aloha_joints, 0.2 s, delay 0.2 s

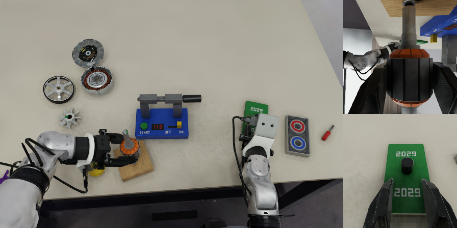R joints -3 1 -15 -13 6 34 -17, 329 -274 29, 82 -45 -36, -48 -88 0, 35. L joints -80 50 -111 36 97 22 66, 316 60 98, -3 -85 -52, 100 -2 -3, 44. Camera 60 31 687, 48 -12 -87, -25 -97 0
[-1.399, 0.878, -1.936, 0.622, 1.693, 0.378, 1.159, 0.53, -0.049, 0.015, -0.267, -0.230, 0.099, 0.595, -0.295, 0.42]

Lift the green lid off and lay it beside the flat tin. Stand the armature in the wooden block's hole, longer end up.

[-1.414, 0.879, -1.942, 0.646, 1.672, 0.372, 1.160, 0.00, -0.031, 0.020, -0.257, -0.269, 0.097, 0.614, -0.297, 0.43]
